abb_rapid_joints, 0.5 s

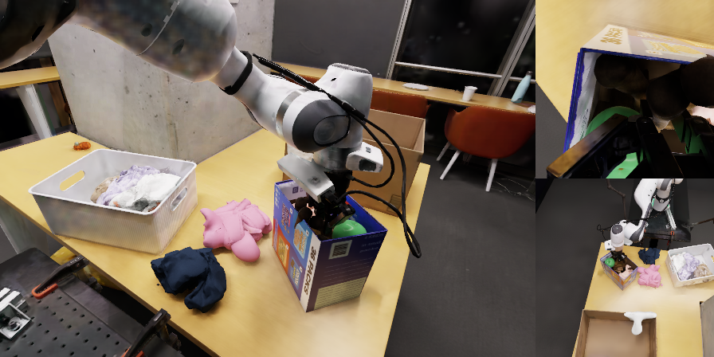R joints -18 50 -8 -76 7 127 2, 690 -294 203, 3 -1 -100, 48 88 0, 25. Camera 186 -432 626, 74 43 -52, 53 -85 5
MoveAbsJ [-17.5,49.6,-7.6,-76.3,6.5,127.4,2.0], vmax, fine, tool0;
g_MoveTo 25.5;

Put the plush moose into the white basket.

MoveAbsJ [-16.0,47.3,-8.0,-73.1,5.9,122.1,3.6], vmax, fine, tool0;
g_MoveTo 0.3;
